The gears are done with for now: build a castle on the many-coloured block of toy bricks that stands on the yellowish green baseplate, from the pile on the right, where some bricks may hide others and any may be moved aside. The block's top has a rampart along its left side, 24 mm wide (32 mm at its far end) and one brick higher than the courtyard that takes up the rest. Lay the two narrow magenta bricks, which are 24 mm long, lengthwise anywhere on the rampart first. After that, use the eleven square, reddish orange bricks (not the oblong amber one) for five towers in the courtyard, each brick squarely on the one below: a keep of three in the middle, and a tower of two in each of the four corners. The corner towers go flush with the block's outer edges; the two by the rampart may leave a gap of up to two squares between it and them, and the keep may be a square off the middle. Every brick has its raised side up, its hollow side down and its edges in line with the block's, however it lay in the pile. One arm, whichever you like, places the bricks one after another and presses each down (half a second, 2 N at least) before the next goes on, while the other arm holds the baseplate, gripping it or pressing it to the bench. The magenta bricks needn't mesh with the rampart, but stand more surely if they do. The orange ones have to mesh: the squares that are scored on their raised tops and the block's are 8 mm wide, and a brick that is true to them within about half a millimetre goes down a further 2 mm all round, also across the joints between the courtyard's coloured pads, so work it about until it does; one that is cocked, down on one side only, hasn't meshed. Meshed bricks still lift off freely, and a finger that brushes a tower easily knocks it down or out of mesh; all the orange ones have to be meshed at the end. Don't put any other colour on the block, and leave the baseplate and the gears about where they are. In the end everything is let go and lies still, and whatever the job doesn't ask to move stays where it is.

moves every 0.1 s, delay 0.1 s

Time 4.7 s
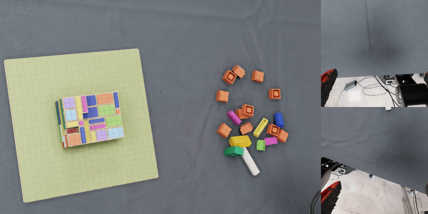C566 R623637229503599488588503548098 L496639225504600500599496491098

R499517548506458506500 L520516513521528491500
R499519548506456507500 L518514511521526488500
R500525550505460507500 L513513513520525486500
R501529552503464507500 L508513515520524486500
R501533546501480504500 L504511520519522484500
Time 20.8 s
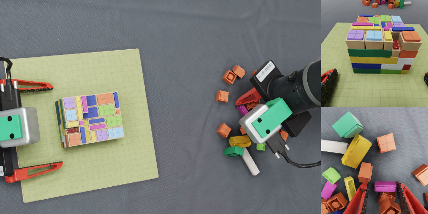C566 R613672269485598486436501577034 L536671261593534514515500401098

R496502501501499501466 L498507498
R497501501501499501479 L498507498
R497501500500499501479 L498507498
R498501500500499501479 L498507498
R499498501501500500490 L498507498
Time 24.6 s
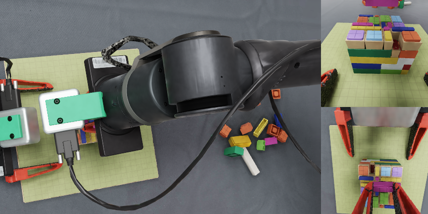C566 R543653264481598496482500598022 L536671261593534514515500401098

R498501500 L498507498
R498501500 L498507498
R498501500 L498507498
R498501499 L498507498
L498507498
L498507498
L498507498
L498507498
L498507498
L498507498
R499504500500501501490 L498507498
R497508499 L498507498
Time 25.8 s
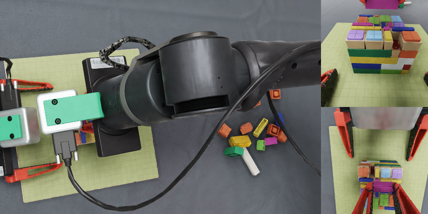C566 R542654264481598497483500598022 L536671261593534514515500401098

R497508500 L498507498
R497505501 L498507498
R496503502 L498507498
R496503501 L498507498
R496503500 L498507498
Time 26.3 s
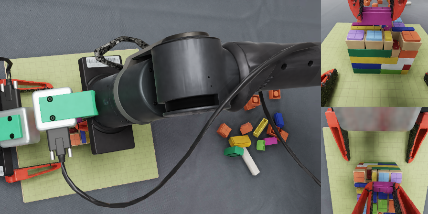C566 R542657264481598497484500599022 L536671261593534514515500401098

R497503500 L498507498
R497502501 L498507498
R497501500 L498507498
R498500500 L498507498
L498507498
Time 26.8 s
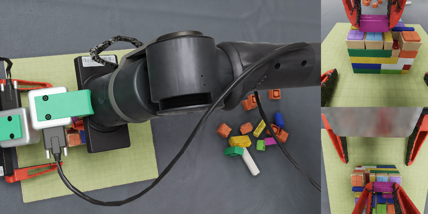C566 R541658265481598497484500599022 L536671261593534514515500401098

L498507498
L498507498
L498507498
L498507498
L498507498
L498507498
L498507498
L498507498
L498507498
L498507498
L498507498
R499501500 L498507498
R498502501 L498507498
R497503501 L498507498
R497503500 L498507498
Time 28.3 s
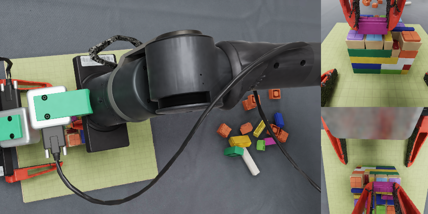C566 R540658265481598497484500599022 L536671261593534514515500401098

R497502499 L498507498
R498502500 L498507498
R498502500 L498507498
R497502500 L498507498
R498502501 L498507498
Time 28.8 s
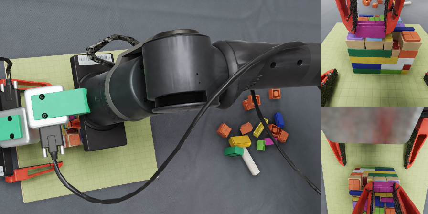C566 R540658265481598497483500599022 L536671261593534514515500401098

R497502501 L498507498
R498502501 L498507498
R498501501 L498507498
R499503501 L498507498
R499504501 L498507498
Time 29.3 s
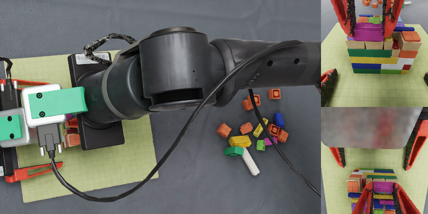C566 R539659265481598496483500599022 L536671261593534514515500401098

R500506501 L498507498
R501507500 L498507498
R501507500 L498507498
R501507500 L498507498
R501506500 L498507498
R500506500 L498507498
R500506499 L498507498
R500506499 L498507498
R500506500 L498507498
R500506499 L498507498
R500506500 L498507498
R500506500 L498507498
R500506499 L498507498
R500506500 L498507498
R500506500 L498507498
R500502500 L498507498
R499498500 L498507498
R499499500500501501518 L498507498
R500499500500501501518 L498507498
R500499500500501500514 L498507498
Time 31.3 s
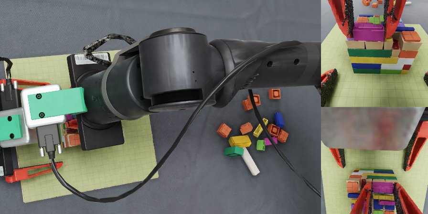C566 R539659265480598497483500599030 L536671261593534514515500401098

L498507498
L498507498
L498506498
L498507498
R501497501 L498507498
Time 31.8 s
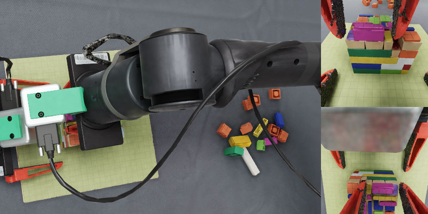C566 R539659265480598497484500599038 L536671261593534514515500401098

R501494502501500500500 L498507498
R502490503 L498507498
R503486503501500499500 L498506498
R517486501501500499462 L498507498
R530488498501498499462 L498507498
R555495498500493498476 L498507498
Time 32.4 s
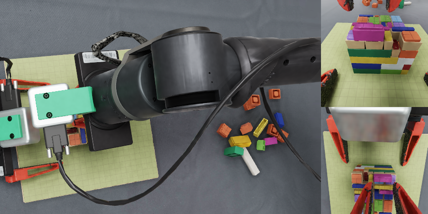C566 R542654265480598498482499598014 L536671261593534514515500401098

R571500498499489497500 L498507498
R583505498499484496500 L498507498
R587508497500480495500 L498507498
R587509497501478495500 L498507498
R585509495501476495500 L498507498
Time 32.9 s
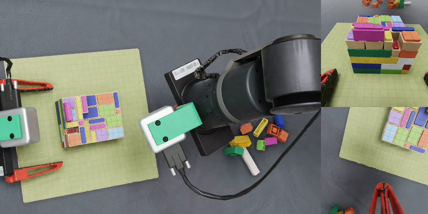C566 R575654264486599494450499587000 L536671261593534514515500401098

R585509495502476495500 L498507498
R585509495502476495500 L498507498
R585512495502481496500 L498506498
R584513494502484497500 L498507498
R575515494501491497500 L498507498
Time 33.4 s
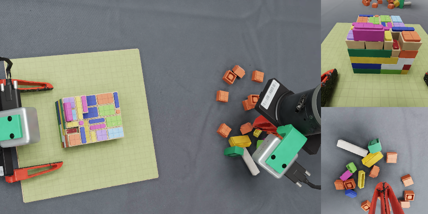C566 R613659263496600494416500554000 L536671261593534514515500401098

R566516494500498498500 L498507498
R540515499 L498507498
R519514503501502499500 L498507498
R503508503 L498507498
R499504500 L498507498
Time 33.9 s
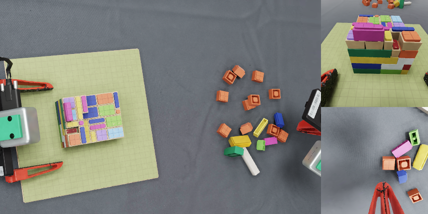C566 R635665263498600496413501549000 L536671261593534514515500401098

R498501500 L498507498
L498506498
L498506498
L498507498
L498507498
L498507498
L498507498
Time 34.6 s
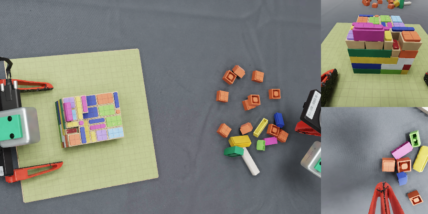C566 R634666263498600496413501549000 L536671261593534514515500401098

L498507498
L498507498
L498506498
L498507498
R499508497 L498507498
R499515495499499501500 L498507498
R499516495 L498506498
R500513498 L498507498
R499508500 L498507498
R499505500501500499500 L498507498
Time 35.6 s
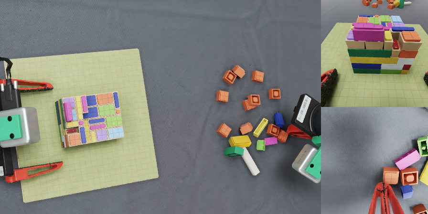C566 R634671262497600495412500548000 L536671261593534514515500401098

R500503501 L498507498
R500502500 L498507498
R499501501 L498507498
R499501501 L498507498
R499501496499501500500 L498507498
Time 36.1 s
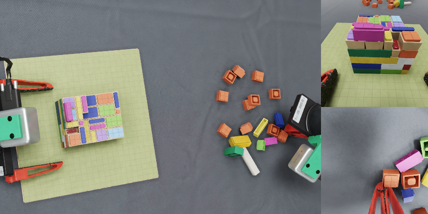C566 R634673263498600496412500547000 L536671261593534514515500401098

R499501490 L498507498
R497501487 L498507498
R496500486 L498507498
R497499489 L498507498
R497498490 L498507498
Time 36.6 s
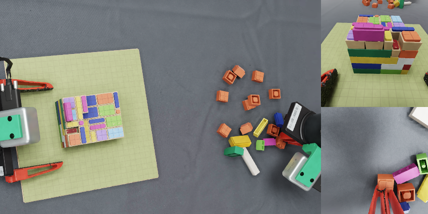C566 R631673259497600496412500548000 L536671261593534514515500401098

R499488498500501499500 L498506498
R501479505501501499500 L498507498
R498476502501511500522 L498507498
R494477494500520500522 L498507498
R492486491499532500514 L498507498
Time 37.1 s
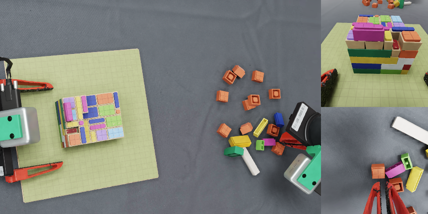C566 R628666257497600496420500561019 L536671261593534514515500401098

R491494492499543500500 L498507498
R491499492500543501500 L498506498
R490501492500540501500 L498507498
R492502493499526501500 L498507498
R494503496500514501500 L498507498
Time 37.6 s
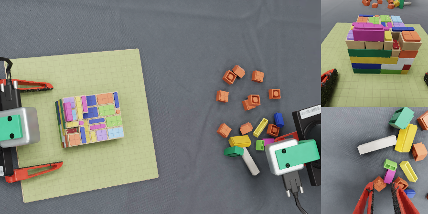C566 R624665254494600499476500597021 L536671261593534514515500401098

R496501498500507501500 L498507498
R497500497 L498507498
R499500498 L498507498
L498506498
L498507498
L498506498
L498507498
L498507498
L498507498
L498507498
L498507498
L498507498
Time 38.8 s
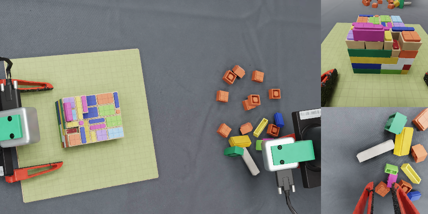C566 R623665253493600499485500599021 L536671261593534514515500401098

L498507498
R501498505500506501514 L498507498
R502497509500513502514 L498507498
R501497512501528504508 L498507498
R502497514501541505500 L498507498
R503499513502544506500 L498507498
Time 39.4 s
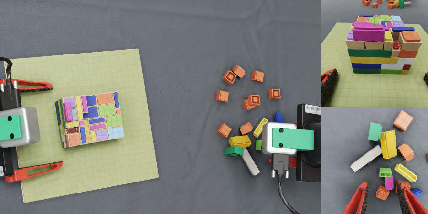C566 R621665255487599501516501599034 L536671261593534514515500401098

R503500512504544506500 L498507498
R503501511503529503500 L498506498
R502503509502513501500 L498507498
R501502508502506500500 L498507498
R501501504 L498507498
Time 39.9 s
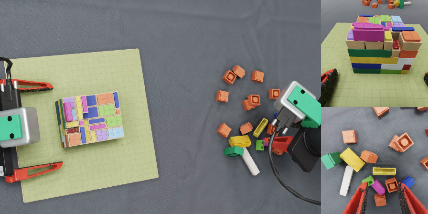C566 R622664261484598513565500576034 L536671261593534514515500401098

R500501502 L498507498
L498506498
R500500502 L498507498
R500500502 L498507498
L498507498
L498507498
L498507498
L498507498
L498507498
L498507498
L498507498
R498508499500499500500 L498506498
R496515498499498500500 L498507498
R495517498 L498507498
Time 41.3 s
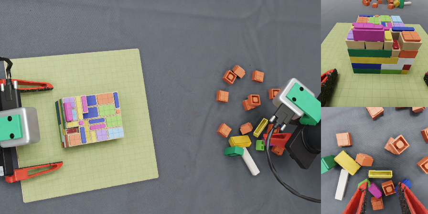C566 R622666262485598514565499576034 L536671261593534514515500401098

R495515500 L498506498
R496510501 L498507498
R497507501500499501500 L498507498
R498504501 L498507498
R500504500 L498507498
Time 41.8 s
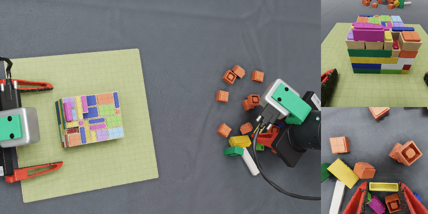C566 R620671262484598513565500576034 L536671261593534514515500401098

R499502500500500500500 L498507498
R498501501501501500500 L498507498
R499501500501501500465 L498507498
R499501499500500500465 L498507498
R500501498499500500470 L498507498
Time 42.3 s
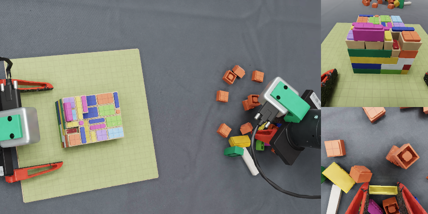C566 R620672263484598515566499575031 L536671261593534514515500401098

R500501498499500500470 L498507498
R499501498499500500470 L498507498
R500498499 L498507498
R500495500 L498506498
R501493500 L498507498
R502492499500499501490 L498507498
R502494500 L498507498
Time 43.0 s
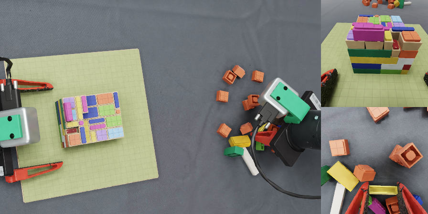C566 R619671262484598513565501576031 L536671261593534514515500401098

R505497502 L498506498
R504498502 L498507498
R503498502 L498507498
R503498502 L498507498
R503498502 L498507498
R503498501 L498507498
R501499501 L498507498
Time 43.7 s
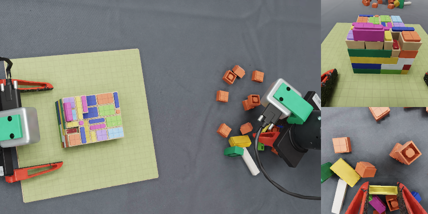C566 R620670262483598513565501576031 L536671261593534514515500401098

L498507498
L498507498
L498507498
L498507498
L498507498
R501489504501501499490 L498507498
R502478508502501499490 L498507498
R519479507496500492490 L498507498
R537487503489501485490 L498507498
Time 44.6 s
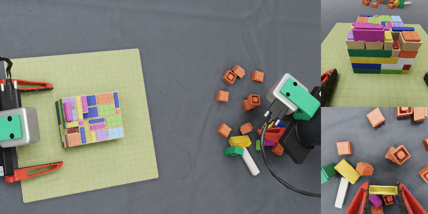C566 R621666263485598512565500576031 L536671261593534514515500401098

R544500500482501479490 L498507498
R542510495476500476490 L498507498
R524518496483500483490 L498506498
R510523497491499491490 L498507498
R503520497496499497490 L498507498
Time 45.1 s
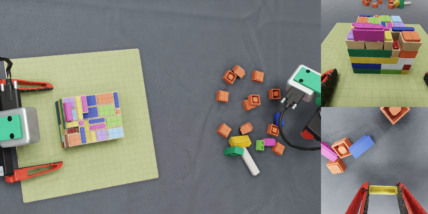C566 R641668262518597485566500575031 L536671261593534514515500401098

R501514500 L498507498
R500508501501499500490 L498507498
R499505502 L498506498
R499504501 L498507498
R499503501 L498507498
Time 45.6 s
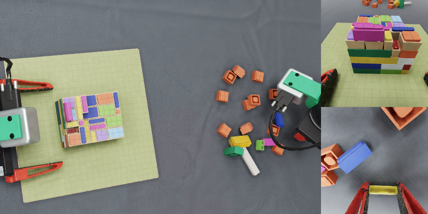C566 R642672262520597483566500575031 L536671261593534514515500401098

R499502501500500500514 L498507498
R499503501500500500509 L498507498
R499503501500499500506 L498507498
R499502500 L498507498
L498507498
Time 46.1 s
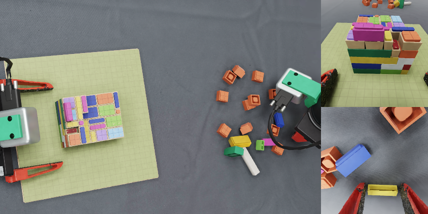C566 R642673263520597483565500576039 L536671261593534514515500401098

L498507498
L498507498
L498507498
L498507498
L498506498
L498507498
L498507498
L498507498
L498506498
L498507498
L498507498
L498506498
L498507498
L498507498
R500497501501501500500 L498507498
R500494502501501501500 L498507498
R501489504 L498507498
R501484504501501500500 L498507498
R497479501502496500490 L498507498
R492476496502490501490 L498507498
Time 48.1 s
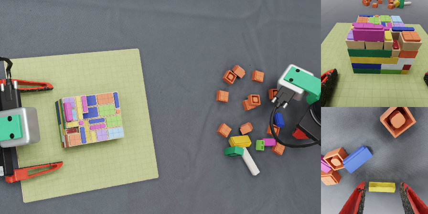C566 R640669264519597485564500577037 L536671261593534514515500401098

R483479492503474504495 L498507498
R478484491504460506500 L498507498
R475489489503456508500 L498507498
R475492488501456509500 L498507498
R477499486499466507500 L498507498
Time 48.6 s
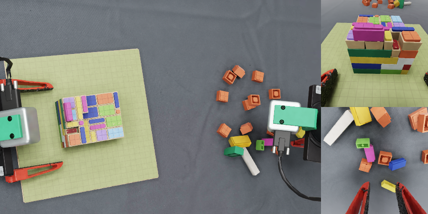C566 R629662260513599499507500600030 L536671261593534514515500401098

R478506485499476505500 L498507498
R486511492499488503500 L498507498
R494512499500497501500 L498507498
R499508502 L498507498
R500503500 L498507498
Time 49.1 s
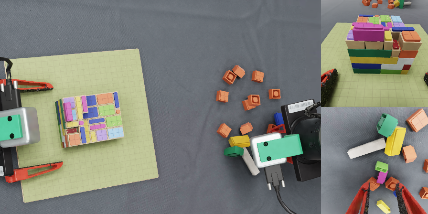C566 R622664257506600502478500598030 L536671261593534514515500401098

L498506498
L498507498
L498507498
L498507498
L498507498
L498507498
L498507498
L498507498
L498507498
L498507498
L498507498
R501508499499500500500 L498507498
R502516496498500500500 L498506498
R502518497 L498507498
R501516499 L498507498
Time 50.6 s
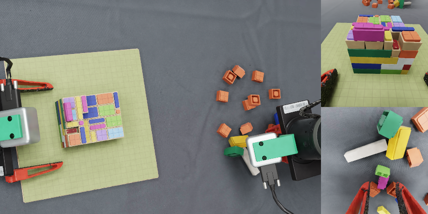C566 R623668256507600501478501598030 L536671261593534514515500401098

R500511501 L498507498
R499508501 L498507498
R499504501501500500500 L498507498
R499503501 L498507498
R499502500 L498507498
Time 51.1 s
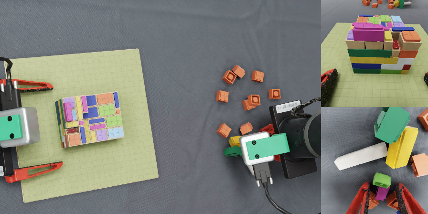C566 R623672257507600501478501598030 L536671261593534514515500401098

L498507498
R499500500501500500470 L498507498
R499500500501500500470 L498507498
R499500499500500500484 L498507498
R500501499500500500490 L498507498
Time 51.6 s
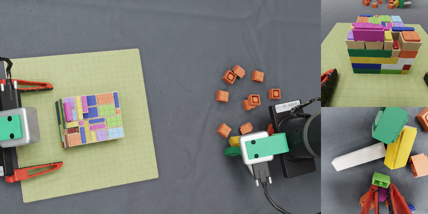C566 R623673257507600502478500598010 L536671261593534514515500401098

R500501499500500500490 L498507498
R500500499500500500490 L498507498
R500498500 L498507498
R501496501 L498507498
R501493500 L498507498
R502492499500501499490 L498507498
R502493501 L498507498
R502496501 L498506498
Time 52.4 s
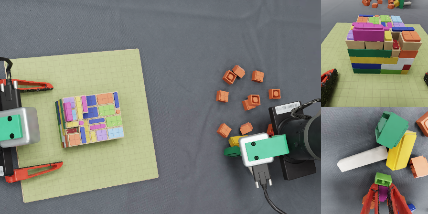C566 R622672257507600501478500598010 L536671261593534514515500401098

R502497501 L498507498
R502498501 L498507498
R502498501 L498507498
R502498501 L498506498
R502498501 L498507498
R502499501 L498507498
L498507498
L498507498
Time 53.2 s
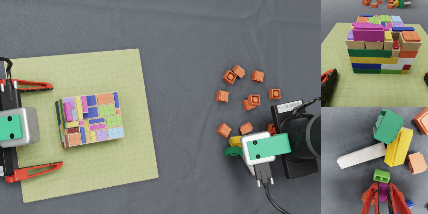C566 R623671257507600501479500598010 L536671261593534514515500401098

L498507498
L498507498
L498506498
R500493499 L498507498
R501487499 L498507498
R509491485 L498507498
R517499470499500500490 L498507498
R523504461 L498507498
R525506461499501498491 L498507498
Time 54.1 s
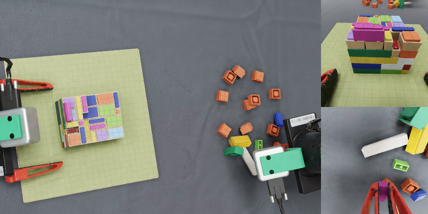C566 R626667250507600501478501597010 L536671261593534514515500401098

R519509474 L498507498
R512512486500501500491 L498507498
R504511497 L498507498
R500509500 L498507498
R498506502501499500491 L498506498
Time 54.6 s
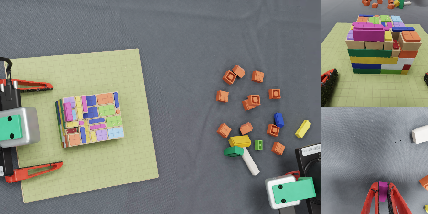C566 R633671242509600501479501598010 L536671261593534514515500401098

R498504502 L498507498
R497503501 L498507498
R496502502 L498507498
R496502502500499501514 L498507498
R496502502500499501509 L498507498
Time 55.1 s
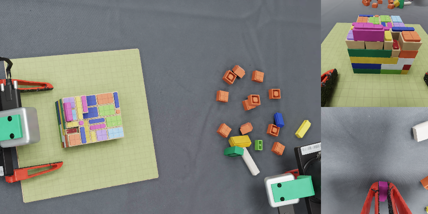C566 R634672242509600502479500598011 L536671261593534514515500401098

R497501501500499501506 L498507498
R496501501 L498507498
R497501500 L498507498
R497501500 L498507498
R497501500 L498507498
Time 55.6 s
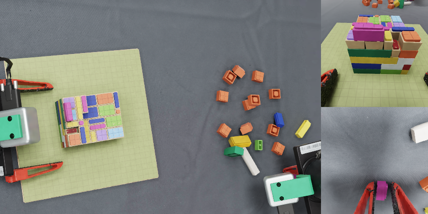C566 R633672243509600502479500598019 L536671261593534514515500401098

R498501500 L498507498
L498507498
L498507498
L498507498
L498507498
L498507498
L498507498
L498507498
L498507498
L498506498
L498507498
L498507498
R500496502 L498507498
R500493504501500500500 L498507498
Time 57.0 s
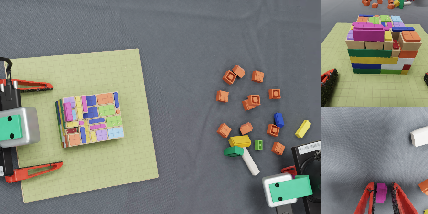C566 R633673242508600501478500598019 L536671261593534514515500401098

R500487505502500500518 L498507498
R501483505501500500518 L498507498
R502484503501515499510 L498507498
R504486503501530498500 L498507498
R502490502500540498500 L498506498
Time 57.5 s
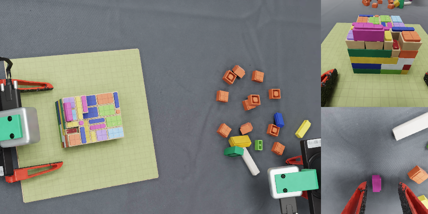C566 R632667244508600501500499600036 L536671261593534514515500401098

R501492503500547497500 L498507498
R500493505499548497500 L498507498
R498493505498547498500 L498507498
R501493505498548499500 L498507498
R503494504499548499500 L498507498
